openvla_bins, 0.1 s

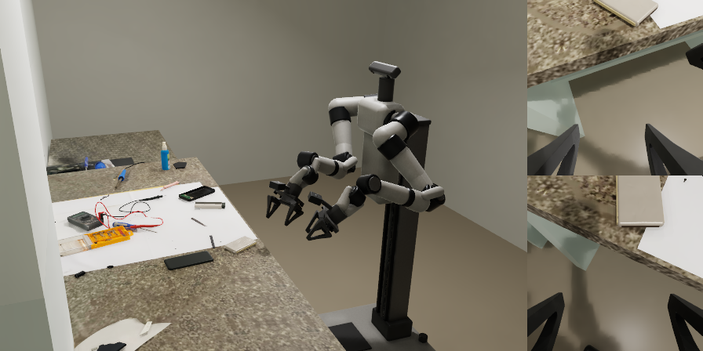R 49 151 1755, -47 86 -20, -72 -24 65, 84. L 151 191 1649, -77 59 24, 3 -34 94, 52. Base. Camera 807, 0 -94 -34

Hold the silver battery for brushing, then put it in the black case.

128 128 128 128 128 128 238 128 128 128 128 128 128 147 132 129 128
